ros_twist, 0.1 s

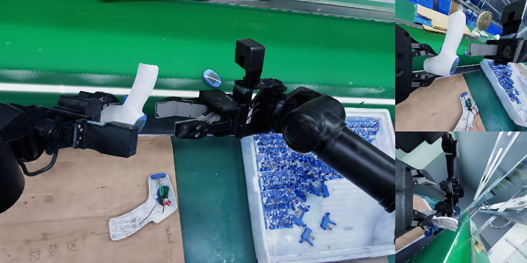R 407 -1 194, -19 98 10, 71 21 -68, 68. L 451 81 89, 37 -61 -70, -85 9 -52, 45. Camera 163 196 856, 30 -33 -89, -10 -94 32

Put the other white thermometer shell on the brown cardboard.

right_twist: {linear: {x: 0.000, y: 0.000, z: 0.000}, angular: {x: 0.00, y: 0.00, z: 0.00}}
right_gripper: {position: 0.068}
left_twist: {linear: {x: -0.084, y: -0.047, z: 0.021}, angular: {x: -0.86, y: -0.23, z: 0.25}}
left_gripper: {position: 0.000}
